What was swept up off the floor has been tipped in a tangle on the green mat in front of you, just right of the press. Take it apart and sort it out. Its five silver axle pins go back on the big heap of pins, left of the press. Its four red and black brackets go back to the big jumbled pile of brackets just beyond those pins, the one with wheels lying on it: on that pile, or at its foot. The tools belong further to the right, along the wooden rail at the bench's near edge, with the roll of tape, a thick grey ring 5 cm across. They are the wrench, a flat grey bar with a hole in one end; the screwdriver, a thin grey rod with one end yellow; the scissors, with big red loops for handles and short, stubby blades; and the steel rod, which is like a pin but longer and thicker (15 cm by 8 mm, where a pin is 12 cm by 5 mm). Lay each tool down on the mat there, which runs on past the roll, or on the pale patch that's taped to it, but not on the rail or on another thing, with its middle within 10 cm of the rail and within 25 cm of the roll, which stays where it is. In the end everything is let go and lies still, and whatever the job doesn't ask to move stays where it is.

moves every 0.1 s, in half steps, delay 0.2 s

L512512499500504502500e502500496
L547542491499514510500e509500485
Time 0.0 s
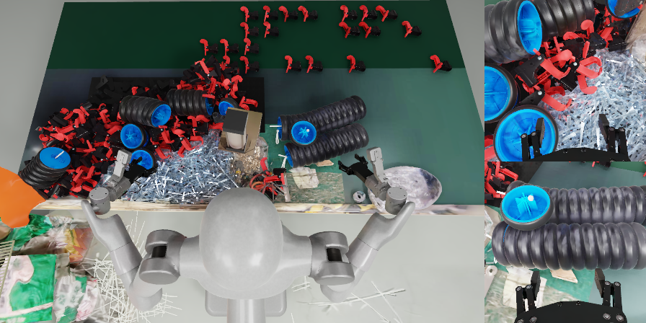C573 R603763333470559575593501537071e580749219 L395766332535560572591497459071e407744215

L598578479496530518500e519498472
L649596462498544520500e526496461
L686594446506552518500e532492451
L710578430511554509500e535488446
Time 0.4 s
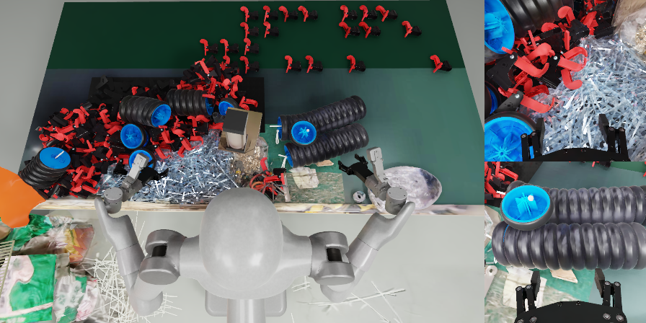C573 R603763333470559575593501537071e580749219 L418782327543565563578510438071e410743209

L715550419514554501500e535484450
L699520419516548497500e532484457
L660500431515536493500e525486466
L600492454509522491500e516490478
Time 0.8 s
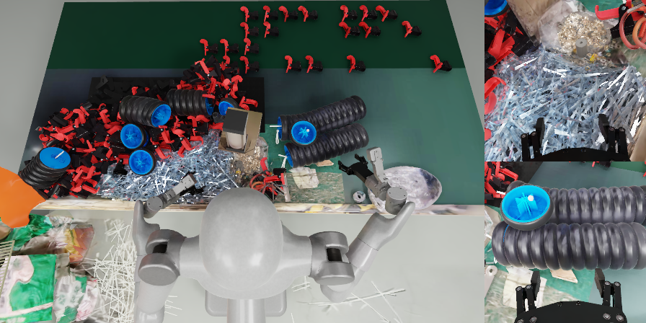C573 R603763333470559575593501537071e580749219 L455790314560560552553519417071e415741202

L540496480504508496500e507496491
L508498497
hold
hold
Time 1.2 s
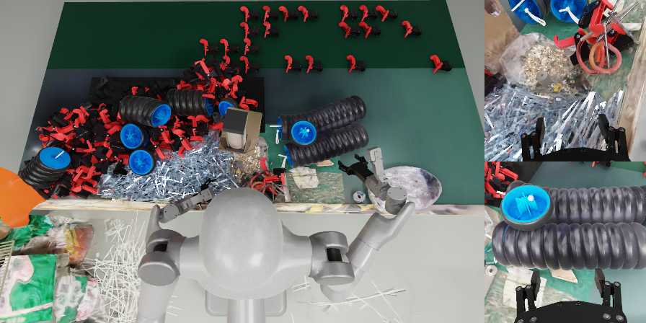C573 R603763333470559575593501537071e581749219 L467789308567556549545521413071e418740198

hold
R498504498500496500500e506496495
R489518489498488498500e518484482
R478538476496476496500e537468464
R470556463493468495500e554448453
R469570447492464497500e565432448
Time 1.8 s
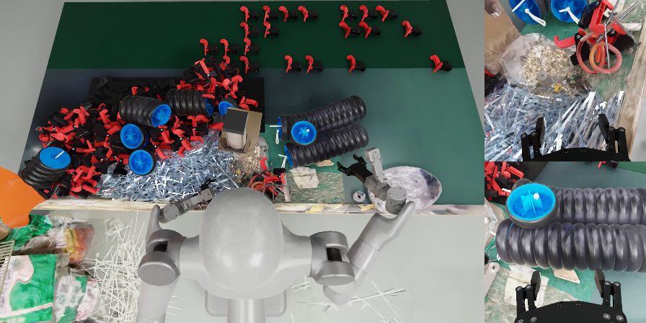C573 R600766331463558572589500545071e585745216 L467789308567556549545522414071e418740198

R467576431490464503500e572416449
R472576420489468507500e574406459
R480572414489472509500e572402471
R490562415489478509500e565404486
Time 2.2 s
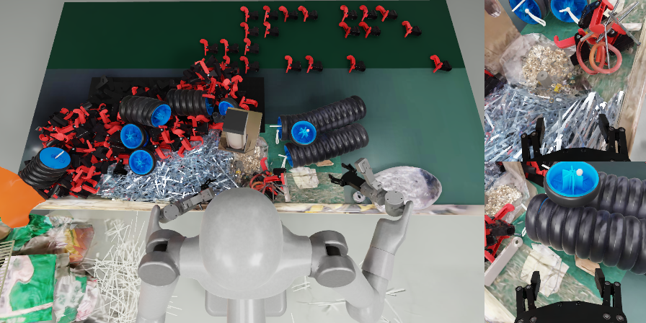C573 R592778320445558559575503567071e598731208 L467789308567556549545522414071e418740198

R501552422489486509500e556412499
R506542433491492509500e545424508
R509534447490496505500e533444511
R509522465492498503500e519466508
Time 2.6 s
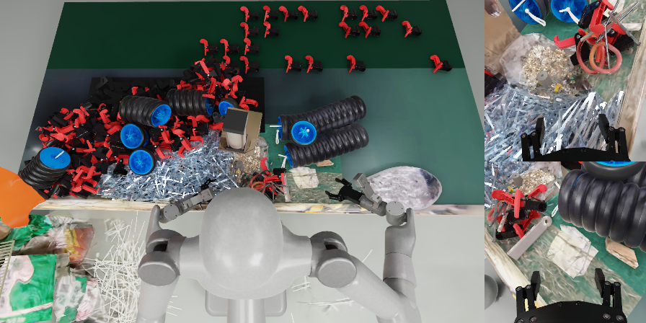C573 R591787305433555550566512574071e609714206 L467789308567556549545522414071e418740198

R504510484e508486503
R501506494
hold
hold
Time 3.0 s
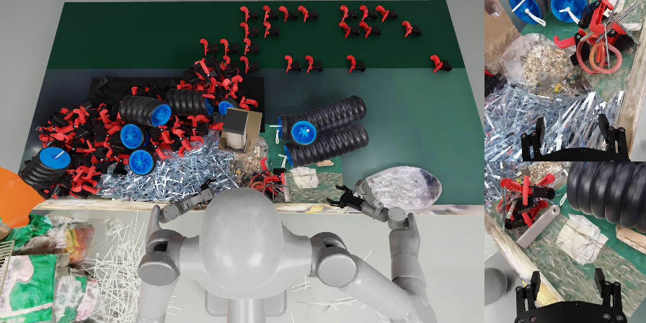C573 R592789302432556548565515574071e612709207 L467789308567556549545522414071e418740199

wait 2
L512496503500504500500e501506506
L545486510502512496500e500520526
L586468518505524491500e499536552
L618454521507534491500e499548576
L636442515509544493500e497552599
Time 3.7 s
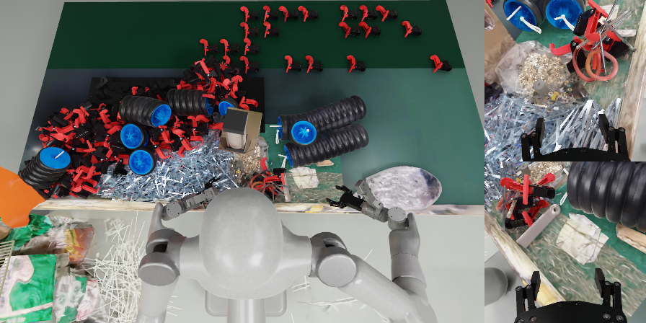C573 R592789302432556548565515574071e612709207 L477786310573553543538521410071e418744205

L639436503512550497500e497548615
L628438490512552503500e496538623
L612446475513552509500e496526625
L588460470515548513500e497514617
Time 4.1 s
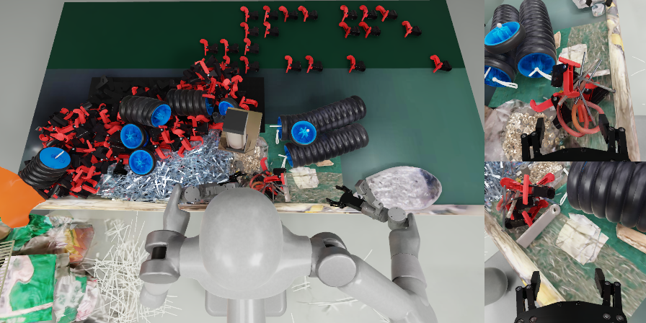C573 R592789302432556548565515574071e612709207 L505774309585549519506527404071e418752225

L561474470513542515500e497504601
L538486476509530515500e498498581
L519494488507518509500e497496549
L504500496502508504500e498498520
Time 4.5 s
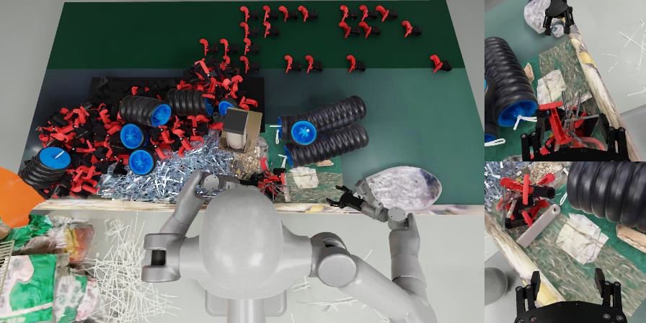C573 R592790302432556548565515574071e612709207 L520768303582557498474534410071e418755244

L498502500
L496502500
L496502500
L496502500
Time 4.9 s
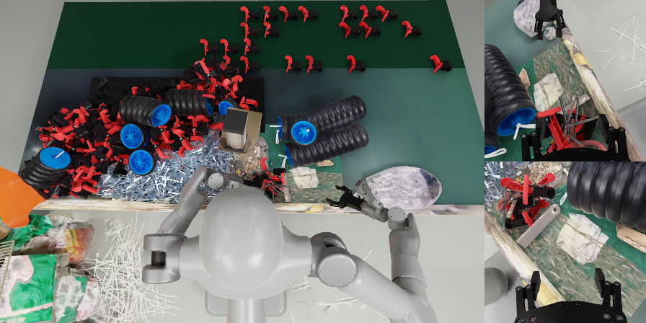C573 R592790302432556548565515574071e612709207 L521768302582557496472534411071e418754248

L496502500
L496502500
L498502502
L504500502502502502500e501500506
L518496500504506502500e506500522
L538492498508514501500e514498543
L554488497514522501500e522496564
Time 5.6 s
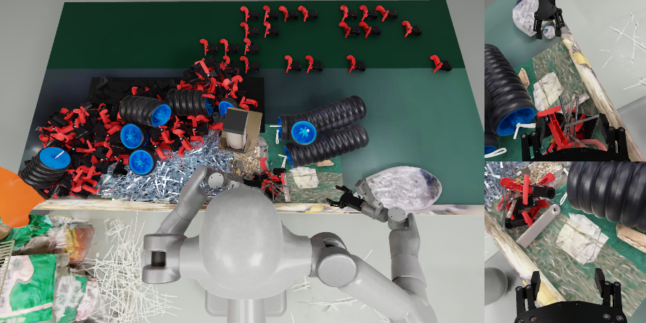C573 R592790302432556548565515574071e612709207 L522768302581558495469535412071e419754251

L564486494520530504500e528488582
L570488491523534508500e533480597
L568494492527538513500e538468609
L560506492532542519500e541454613
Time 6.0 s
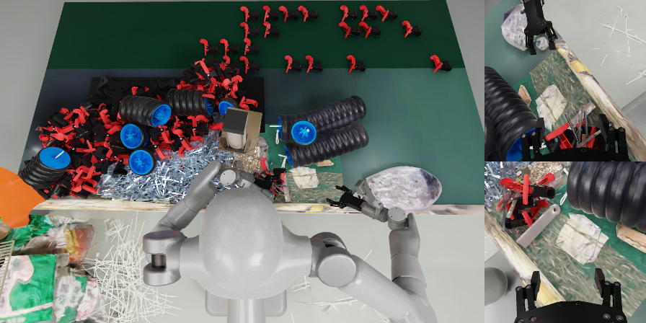C573 R592790302432556548565515574071e612709207 L535766301576563486449545427071e425750269

L548516497536542525500e543440612
L533528509539540528500e542428608
L516536523541538532500e542418601
L500540540542534536500e543410588
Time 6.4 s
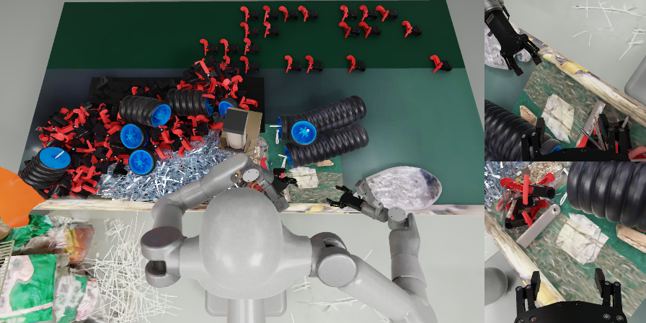C573 R592790302432556548565515574071e612709207 L544770301558580484423548458071e433738289

L485538556542528538500e539408577
L476532569542522536500e536410563
L471524571537518533500e531418547
L468514567531514527500e525430534
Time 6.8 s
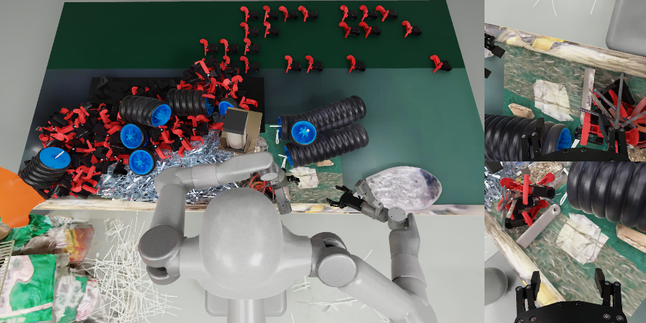C573 R592790302432556548565515574071e612709207 L541777310536593498408535484071e439723303

L473506557524510522500e518446522
L485502536515506513500e513468513
L495500515507504505500e507488505
hold
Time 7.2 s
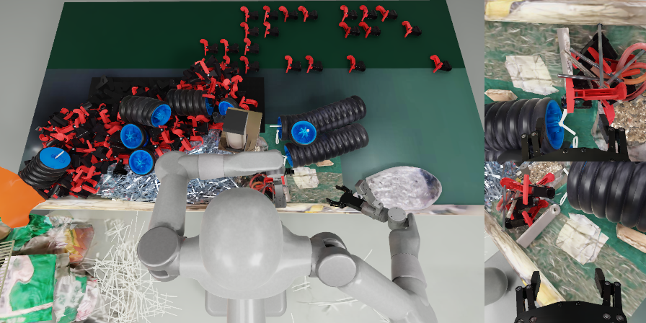C573 R592790302432556548565515574071e612709207 L536779321522597512403522496071e443712309

hold
hold
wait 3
L504508500500500500478
L506516501500500500478
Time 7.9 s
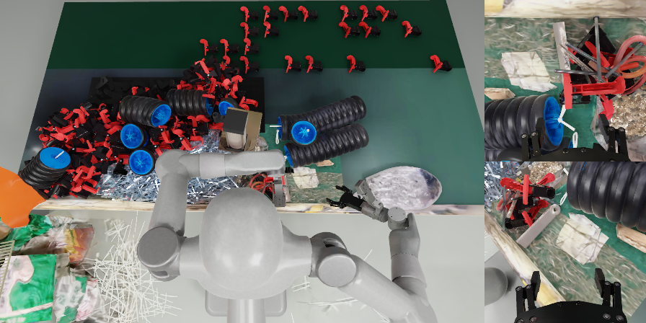C573 R592790302432556548565515574071e612709207 L536779322521597512402522497071e444711309

L508522499500500500471e509478507
L506522499500500500482e509468511
L503516508502500500490
L502518504
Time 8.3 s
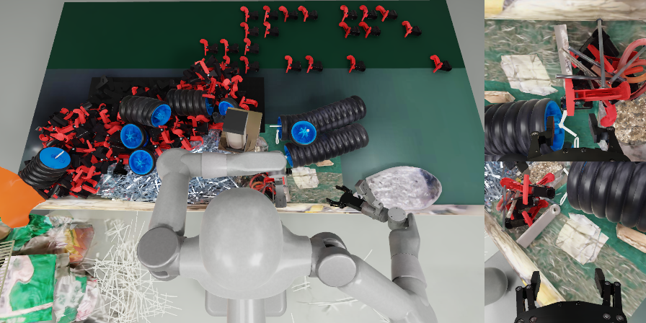C573 R592790302432556548565515574071e612709207 L537783322521597512402522497037e445710310

L504520500
L506520499e513484505
L506524501e515482505
L505526508
